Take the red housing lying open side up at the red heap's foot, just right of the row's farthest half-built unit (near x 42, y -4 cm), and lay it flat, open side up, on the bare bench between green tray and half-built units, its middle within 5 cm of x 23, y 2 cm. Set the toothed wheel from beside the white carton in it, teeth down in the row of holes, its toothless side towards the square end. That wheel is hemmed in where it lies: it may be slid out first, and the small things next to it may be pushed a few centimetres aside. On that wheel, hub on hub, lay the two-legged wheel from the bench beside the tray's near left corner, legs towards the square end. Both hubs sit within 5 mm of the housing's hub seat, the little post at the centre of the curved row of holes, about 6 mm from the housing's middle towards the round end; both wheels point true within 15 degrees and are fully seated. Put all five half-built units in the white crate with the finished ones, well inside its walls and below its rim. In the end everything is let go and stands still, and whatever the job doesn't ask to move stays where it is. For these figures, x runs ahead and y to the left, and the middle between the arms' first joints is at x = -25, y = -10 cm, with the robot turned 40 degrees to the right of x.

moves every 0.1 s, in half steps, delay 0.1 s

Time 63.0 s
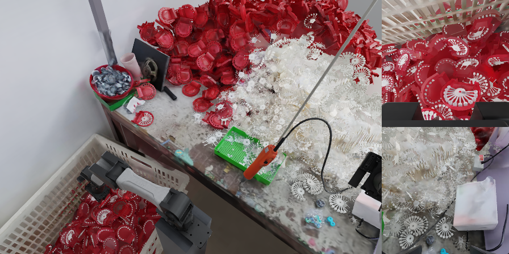C551 R624663324544569558580499440074 L383811375460592505557520580021

L466460520504500507500
L468462519505500509500
L475474515504500507500
L489488507
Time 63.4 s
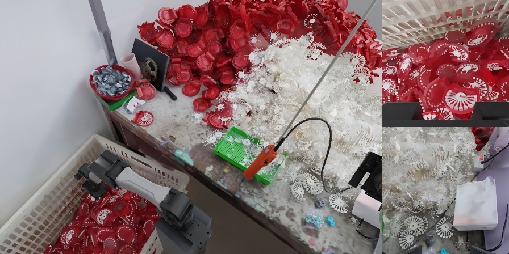C551 R624663324544569558580499440074 L380806377458591507556520580021

L500504500
L505510497
L505510497
L505510497
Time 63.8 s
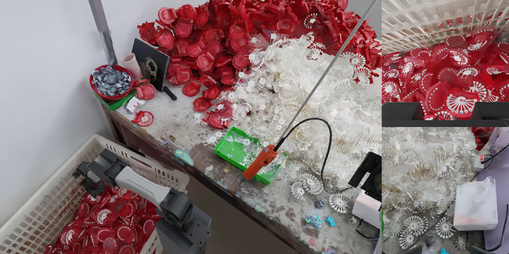C551 R624663324544569558580499440074 L378805378457590507556520580021

L507510496
L507510496
L509510494
L509510494
L509510494
L509510494
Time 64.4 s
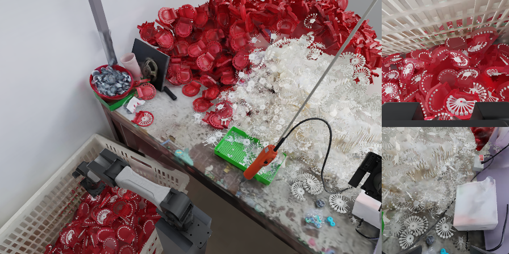C551 R624663324544569558580499440074 L378804378456590508556520581021

L509510494
L502462506500500500500
L495414520503500503500
L510354537503500505500
L507296564508500512500
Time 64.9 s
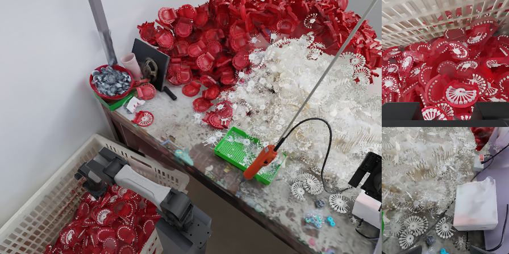C551 R624663324544569558580499440074 L383803375461592505557520580021

L512260584511502518500
L529258594511502518500
L551274581508500512500
L569294562503498505500
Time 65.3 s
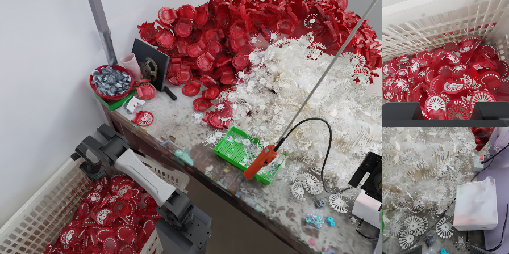C551 R624663324544569558580499440074 L388769385457590509558521578021

L576306552503496503500
L576304550503496505500
L575302556506496509500
L577302562507496511500
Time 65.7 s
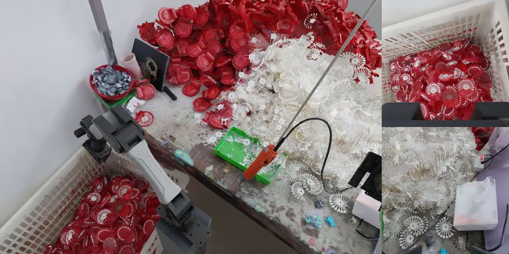C551 R624663324544569558580499440074 L400739392458591508560521577021

L592322571507496511500
L600340585509496512500
L608350599514496513500
L615352602516496514500
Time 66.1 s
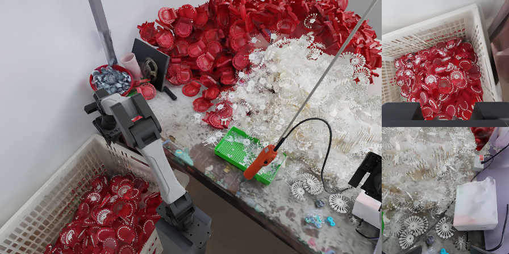C551 R624663324544569558580499440074 L417714401458591506563524574021

L618368607518494514500
L623384610519492516500
L631418616518490514500
L638456620515490510500
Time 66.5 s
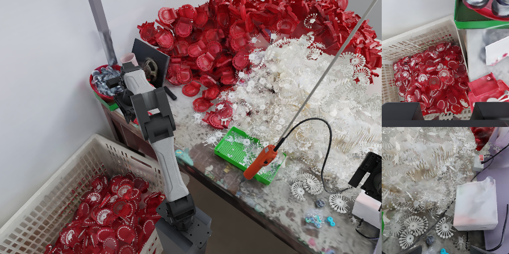C551 R624663324544569558580499440074 L439696417455589510564525572021

L625504609508490506500
L609534597503488503500
L554556568505488503500
L507566548510488506500
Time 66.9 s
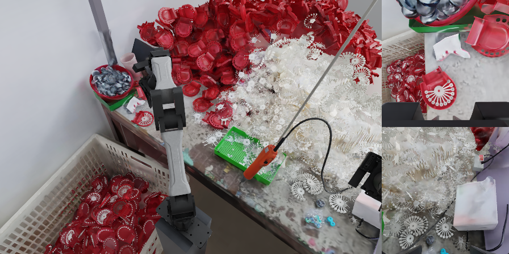C551 R624663324544569558580499440074 L459695434453587512565525572021

L489542522505490505500
L489528497497492503500
L494520491494494502500
L496516493496494501500
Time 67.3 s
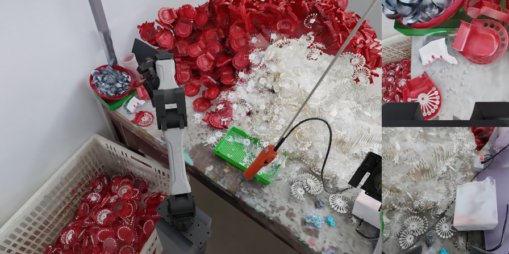C551 R624663324544569558580499440074 L460700440451586515563522574021

L496514493496494501500
L496514493496494501500
L498514494
L497508497
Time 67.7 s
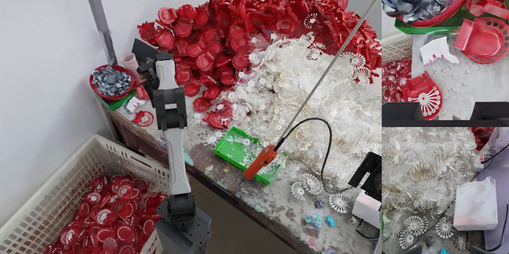C551 R624663324544569558580499440074 L460701439451586514562523575021

hold
hold
hold
hold
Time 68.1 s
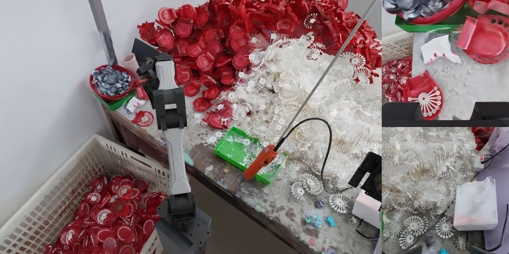C551 R624663324544569558580499440074 L459702439450586512561524576021

hold
L492510502504502499500
L482522501505502497500
L476532496503502495500
L474522495504504493500
L482512503507506494500
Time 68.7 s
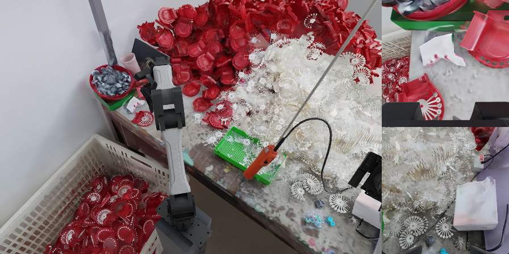C551 R624663324544569558580499440074 L456709439450586512559523577021

L492506502505508495500
L502496506505508495500
L504492507503508497500
L505492505503506495500
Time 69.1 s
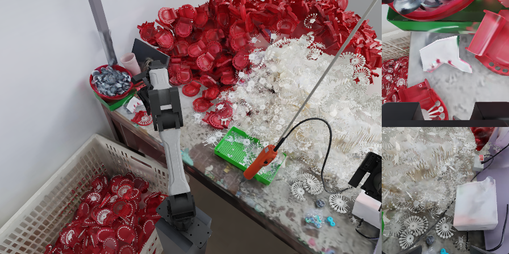C551 R624663324544569558580499440074 L453712438451586513559522577021

L505492505503506495500
L505492505505506497500
L505492505505506497500
L505492503503506495500
L507492502503504495500
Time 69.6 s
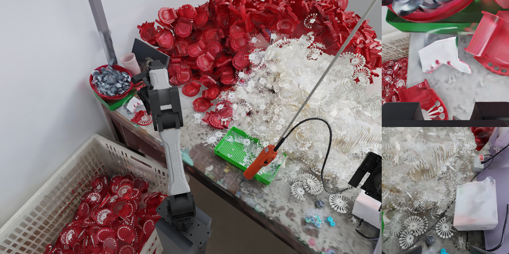C551 R624663324544569558580499440074 L453712439451586514560522577021

L507492502
L505492503
L505494503
L504494501
